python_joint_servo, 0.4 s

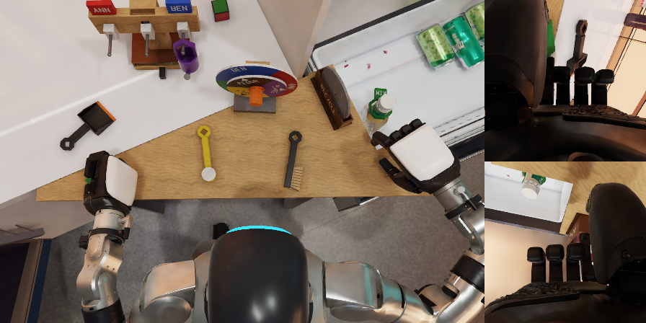R joints 19 -59 -45 10 -26 -68 14, 244 -257 78, 16 57 -81, 73 48 49, 34, tips -65 75 186, -70 127 192, -56 85 122, -74 95 116, -93 101 109. L joints 42 33 48 -45 94 -38 -7, 207 339 13, 36 53 -77, -83 56 0, 45, tips -25 -62 198, -26 -128 204, -29 -83 134, -49 -87 131, -70 -93 128. Camera 81 27 878, 18 0 -98, -1 -100 0
right.servo_j([0.335, -1.036, -0.790, 0.171, -0.457, -1.191, 0.249])
right.gripper.move(0.034)
right.move_thumb(-0.065, 0.075, 0.186)
right.move_index(-0.070, 0.127, 0.192)
right.move_middle(-0.056, 0.085, 0.122)
right.move_ring(-0.074, 0.095, 0.116)
right.move_little(-0.093, 0.101, 0.109)
left.servo_j([0.733, 0.573, 0.845, -0.785, 1.634, -0.669, -0.120])
left.gripper.move(0.045)
left.move_thumb(-0.025, -0.062, 0.198)
left.move_index(-0.026, -0.128, 0.204)
left.move_middle(-0.029, -0.083, 0.134)
left.move_ring(-0.049, -0.087, 0.131)
left.move_little(-0.070, -0.093, 0.128)

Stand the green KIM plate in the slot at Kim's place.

right.gripper.move(0.036)
right.move_thumb(-0.065, 0.076, 0.186)
left.servo_j([0.769, 0.852, 1.043, -0.672, 1.024, -0.663, -0.414])
left.gripper.move(0.030)
